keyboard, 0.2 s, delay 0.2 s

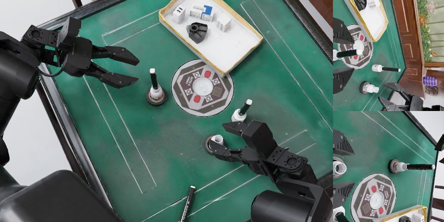R 142 857 220, -52 71 47, 67 -1 75, 51. L -86 788 376, 88 47 -3, -3 0 -100, 46. Camera 968, 0 95 32, 100 0 0

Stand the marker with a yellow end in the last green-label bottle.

R> a1 f1 s3 i2 q4 l7 L> x1
